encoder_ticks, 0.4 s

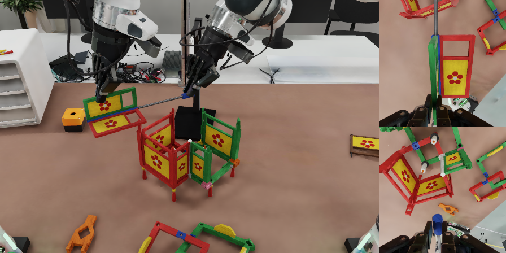R joints 94 -7 -41 -120 30 126 100, 278 -7 370, -24 45 -86, -89 -45 1, 14. L joints -25 -26 -35 -120 -6 83 7, 165 203 419, -3 27 -96, -87 -48 -10, 7. Camera -502 0 817, 81 -1 -59, 0 -100 1
3119,1968,1579,681,2386,3482,3190,14,1764,1755,1647,685,1979,2995,2122,7

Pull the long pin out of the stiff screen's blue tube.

3105,1939,1575,653,2355,3482,3177,0,1745,1704,1674,636,1954,2991,2157,0
